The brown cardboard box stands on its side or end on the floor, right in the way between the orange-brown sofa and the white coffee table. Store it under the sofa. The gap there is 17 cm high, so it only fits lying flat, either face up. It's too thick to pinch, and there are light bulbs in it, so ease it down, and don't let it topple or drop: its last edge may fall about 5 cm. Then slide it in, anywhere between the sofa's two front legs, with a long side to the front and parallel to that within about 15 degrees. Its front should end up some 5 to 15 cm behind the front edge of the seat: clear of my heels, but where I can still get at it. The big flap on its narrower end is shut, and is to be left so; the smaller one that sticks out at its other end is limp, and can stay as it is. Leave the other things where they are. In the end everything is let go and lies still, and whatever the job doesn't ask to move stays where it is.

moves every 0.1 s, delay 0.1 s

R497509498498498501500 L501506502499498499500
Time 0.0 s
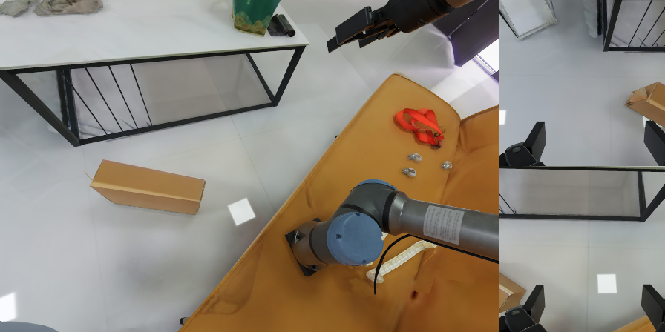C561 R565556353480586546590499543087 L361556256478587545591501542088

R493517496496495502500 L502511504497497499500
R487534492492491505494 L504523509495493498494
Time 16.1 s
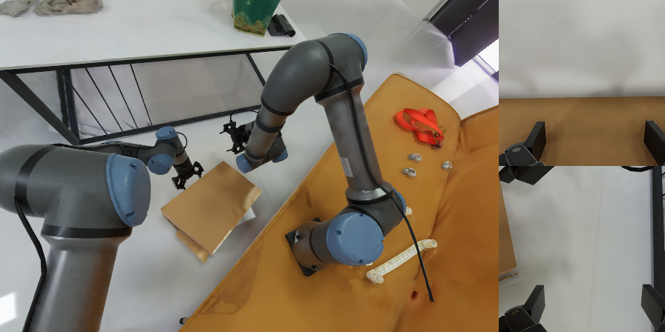C561 R514710383442580512454455577087 L489740329537586464570500571087

L546498462494498493500
L545498461494498493500
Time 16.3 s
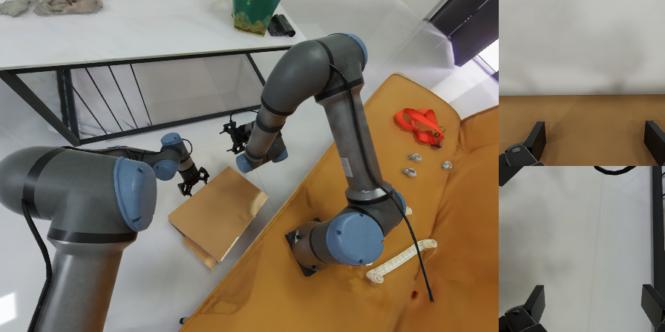C561 R514710383442580512454455577087 L495740323540583462569500572087

L545498461493499493500
L545499461493499493500
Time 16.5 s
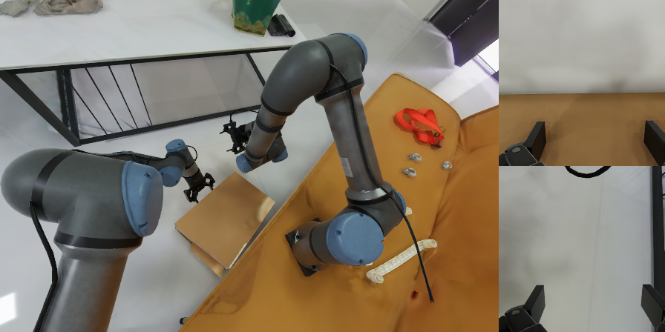C561 R514710383442580512454455577087 L505740314544579458568500573087

L545499461493499492500
L545501459493499492500
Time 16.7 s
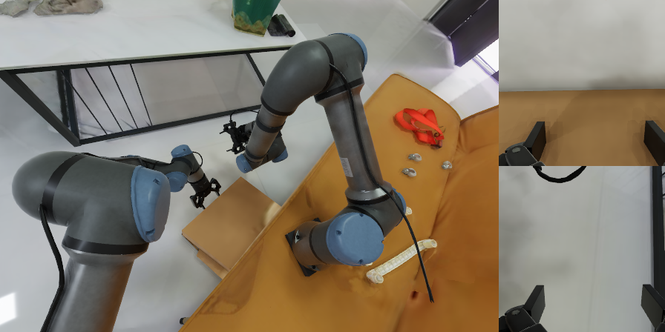C561 R514710383442580512454455577087 L511740309547576456568500573087

L545501459493499493500
L545501459494499493500
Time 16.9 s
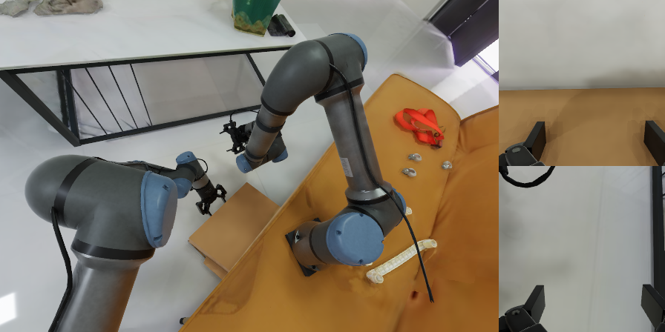C561 R514710383442580512454455577087 L521740300552571452568500574087

L545501459494498493500
L545501459494499493500
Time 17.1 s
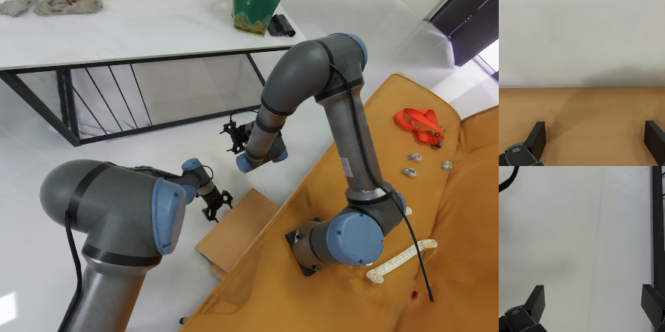C561 R514710383442580512454455577087 L527740295555568450567500574087

L545501460493499493500
L545501460494500494500
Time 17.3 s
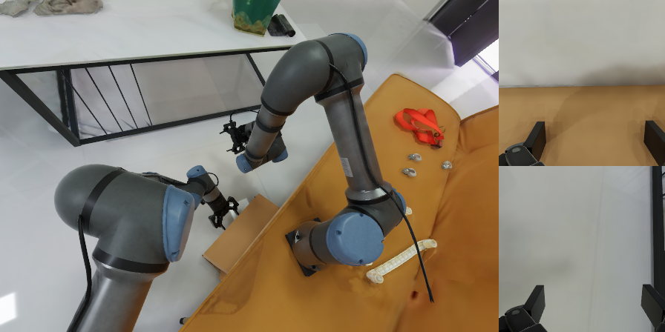C561 R514710383442580512454455577087 L536740287558563448567500575087

L546500460494499494500
L546500460495500495500
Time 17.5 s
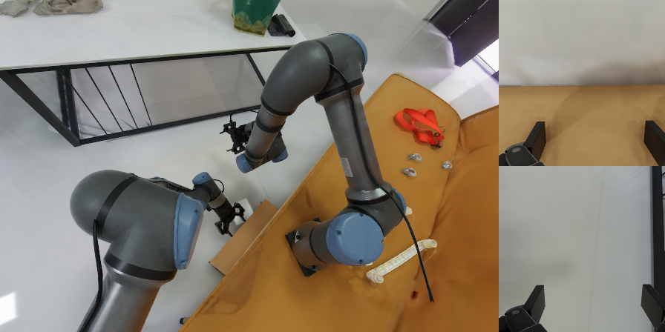C561 R514710383442580512454455577087 L546740278561558446566500575087

L545500460495500495500
L543501462497500496500
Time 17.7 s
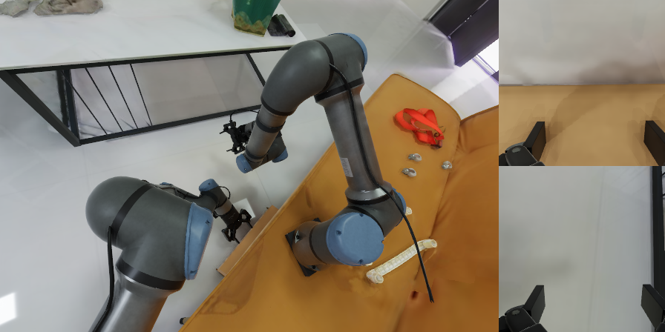C561 R514710383442580512454455577087 L554740271563554444567500575087

L542501464497500497500
L538500468498500498500
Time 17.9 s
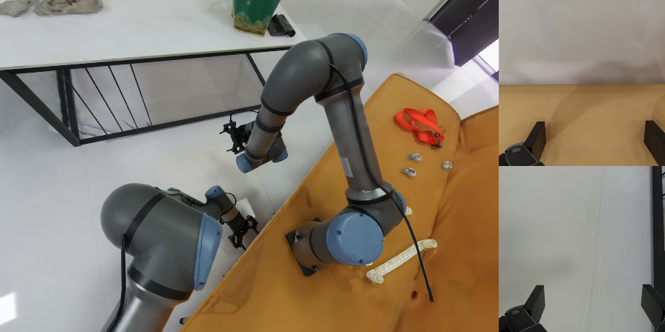C561 R514710383442580512454455577087 L560740266564552443566500575087

L534500471
L528500476499500499500
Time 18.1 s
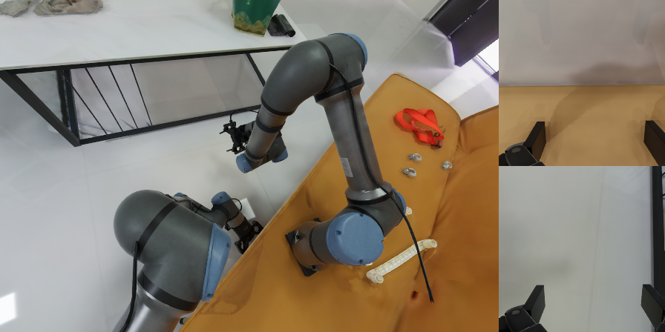C561 R514710383442580512454455577087 L568740259564551443567500575087

L524500479
L518500484
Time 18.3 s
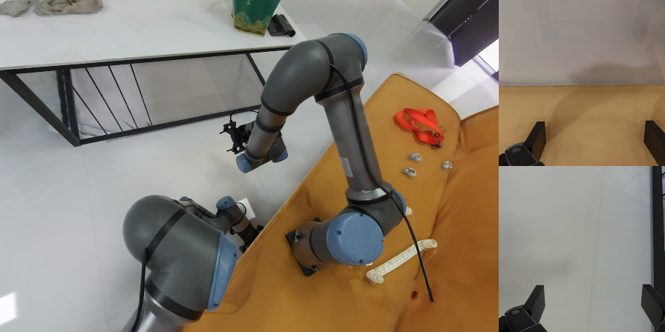C561 R514710383442580512454455577087 L573741255564550442567501575087

L515500488
L508500494
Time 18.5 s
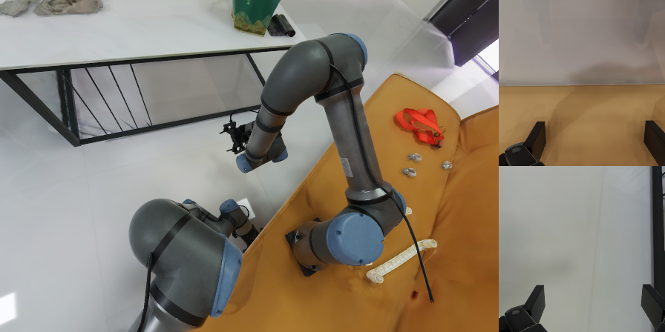C561 R514710383442580512454455577087 L575740253564550442567501575087

L504500497
hold
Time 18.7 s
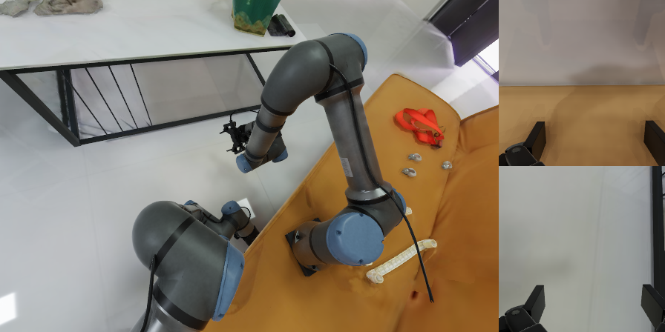C561 R514710383442580512454455577087 L576741252564550442567501575087

hold
hold
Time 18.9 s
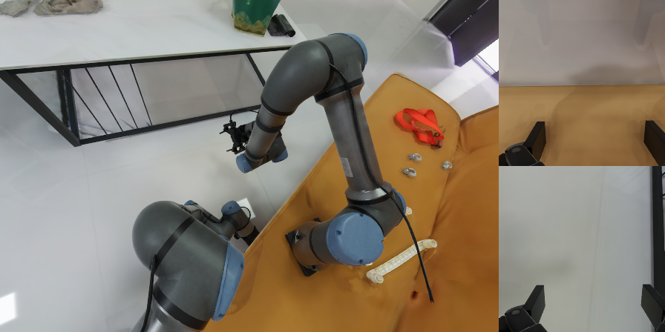C561 R514710383442580512454455577087 L576741252564550442567500575087

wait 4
L493500506
L486499512
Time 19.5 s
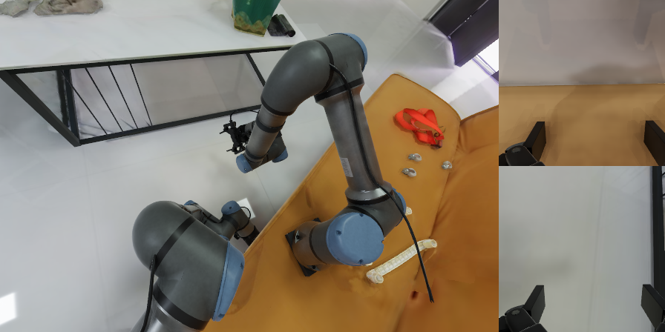C561 R514710383442580512454455577087 L576741252564550442567501575087

L473497524
L467493532
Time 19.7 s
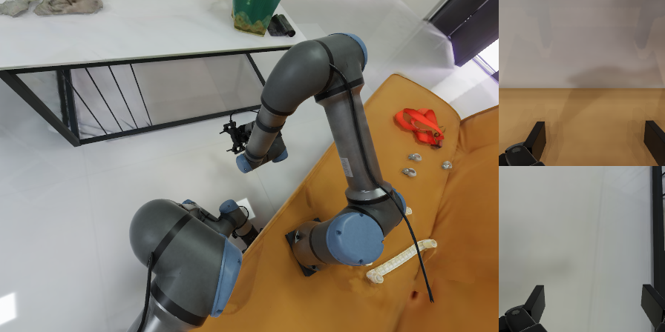C561 R514710383442580512454455577087 L572741255564550442567501575087

L457490540
L454487543
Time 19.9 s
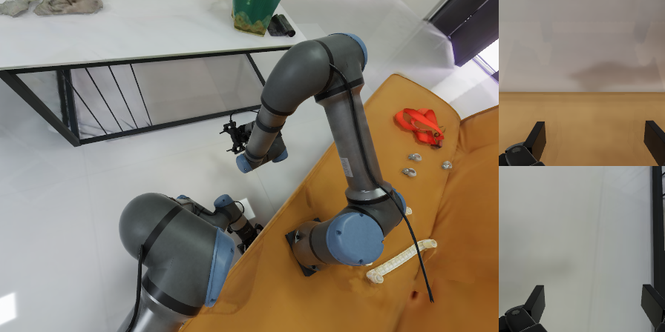C561 R514710383442580512454455577087 L565740261564550442567501575087

L451481546
L451477546502500501500
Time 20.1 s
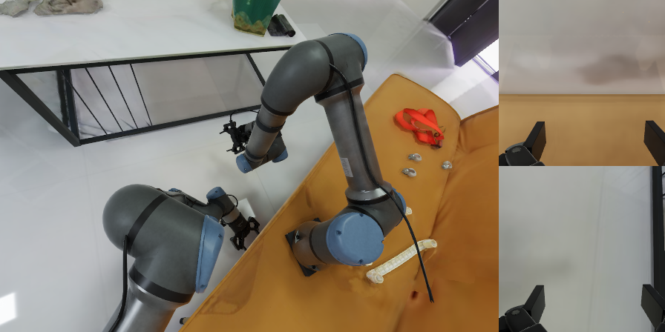C561 R514710383442580512454455577087 L556737269564550442567501575087

L452472544505500505500
L454469543508500508500
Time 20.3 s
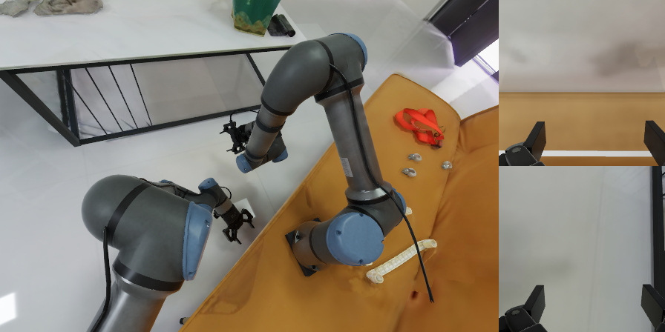C561 R514710383442580512454455577087 L549734275564551442567501575087

L457462540510500510500
L459458538511500511500
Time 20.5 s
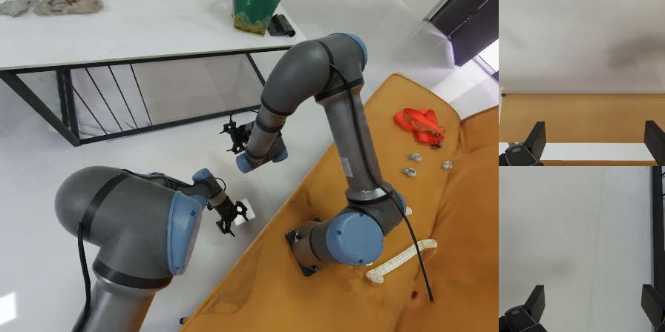C561 R514710383442580512454455577087 L539727284560559446567501575087

L465456532509500510500
L470458528507499508500
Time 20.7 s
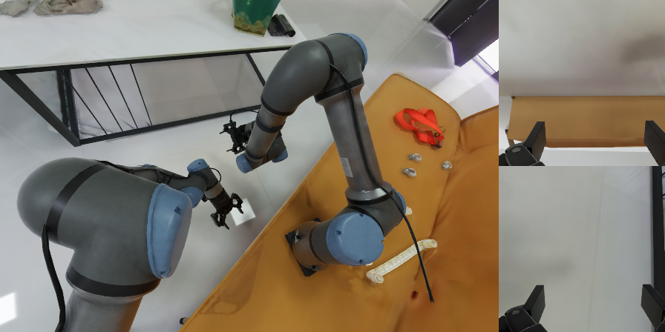C561 R514710383442580512454455577087 L532719291555567450567500575087

L479466520504499504500
L484473515
